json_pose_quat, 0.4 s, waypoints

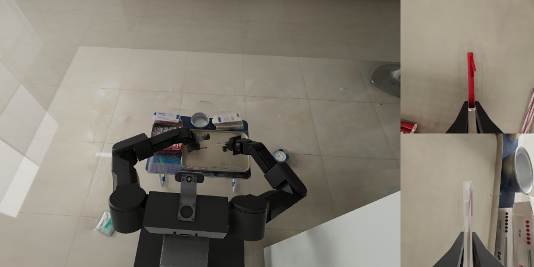R 496 -168 55, 45 61 -65, 74 16 66, 8. L 449 2 57, 8 -34 -94, -97 -24 1, 7. Camera -180 -43 1248, 52 2 -85, 7 -100 1
{"right": {"position": [0.496, -0.168, 0.055], "rotation": [0.026, 0.498, 0.761, 0.415], "gripper": 0.008}, "left": {"position": [0.449, 0.002, 0.057], "rotation": [0.111, 0.775, -0.607, 0.137], "gripper": 0.007}}

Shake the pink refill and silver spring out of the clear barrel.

{"right": {"position": [0.493, -0.146, 0.063], "rotation": [0.036, 0.468, 0.766, 0.439], "gripper": 0.002}, "left": {"position": [0.450, 0.001, 0.058], "rotation": [0.105, 0.776, -0.607, 0.137], "gripper": 0.002}}
